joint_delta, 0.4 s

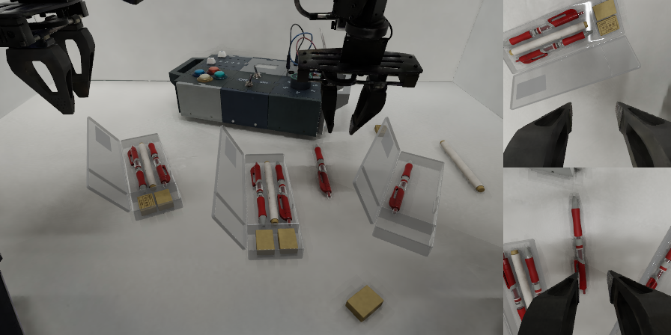R joints 33 8 36 -13 39 51, 300 -127 94, 16 -2 -99, -13 -99 0, 26. L joints -14 -13 42 1 59 72, 247 231 172, 1 0 -100, -100 -4 -1, 39. Camera -104 13 312, 81 0 -59, -1 -100 0

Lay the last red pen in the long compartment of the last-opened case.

R511549500461438524501 L500500500500500500499
